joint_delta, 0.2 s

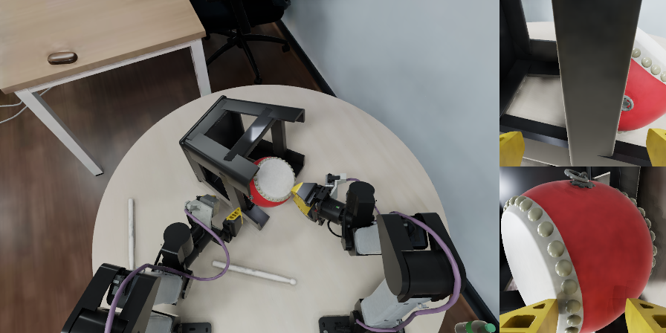R joints 0 99 22 52 -52 69, 333 -104 84, 57 78 -26, -15 -21 -96, 40. L joints -16 84 6 67 19 -6, 299 90 111, 80 -56 -19, -54 -83 16, 74. Camera -34 17 889, 50 0 -87, -4 -100 -2

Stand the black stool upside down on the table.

R500500500500500500499 L497478500549498497501
